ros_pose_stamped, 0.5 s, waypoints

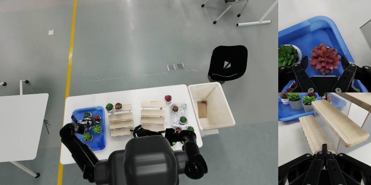R 265 76 68, 31 81 -49, 93 -36 0, 0. L 386 380 52, 40 -13 -91, -31 -95 0, 80. Camera 24 4 1356, 41 0 -91, -4 -100 -1
right_pose: {position: {x: 0.2649, y: 0.0755, z: 0.0683}, orientation: {x: -0.710, y: -0.491, z: -0.416, w: 0.286}}
right_gripper: {position: 0.0000}
left_pose: {position: {x: 0.3859, y: 0.3796, z: 0.0520}, orientation: {x: 0.964, y: -0.154, z: 0.213, w: 0.036}}
left_gripper: {position: 0.0797}

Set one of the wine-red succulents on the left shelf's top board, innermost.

right_pose: {position: {x: 0.2629, y: 0.0746, z: 0.0662}, orientation: {x: -0.712, y: -0.492, z: -0.412, w: 0.285}}
left_pose: {position: {x: 0.3920, y: 0.3770, z: 0.0360}, orientation: {x: 0.965, y: -0.153, z: 0.212, w: 0.036}}
left_gripper: {position: 0.0778}
